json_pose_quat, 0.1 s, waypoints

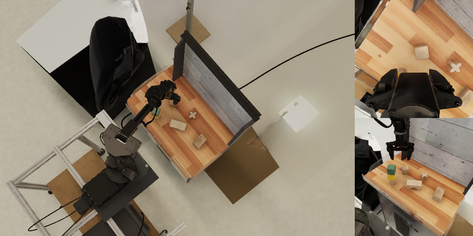R 279 94 108, 1 1 -100, 63 -78 0, 55. Camera 78 -206 1432, 14 17 -98, 77 -64 0
{"arm": {"position": [0.279, 0.094, 0.108], "rotation": [0.002, -0.942, -0.335, -0.004], "gripper": 0.055}}

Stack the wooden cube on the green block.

{"arm": {"position": [0.297, 0.093, 0.073], "rotation": [0.002, -0.925, -0.379, 0.000], "gripper": 0.056}}
